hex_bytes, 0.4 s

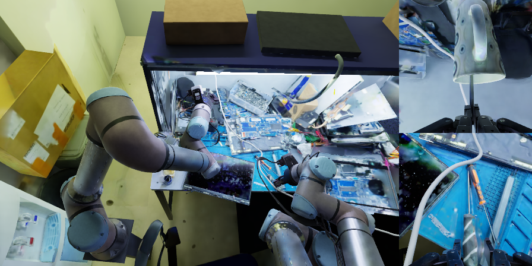R 373 927 343, -10 97 22, 90 0 44, 35. L 53 787 744, 16 31 94, -98 -7 18, 6. Camera 992, 2 84 54, 100 -2 0

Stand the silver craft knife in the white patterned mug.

8008008008008008009AE8A77E48CF8138CD7FEFFF
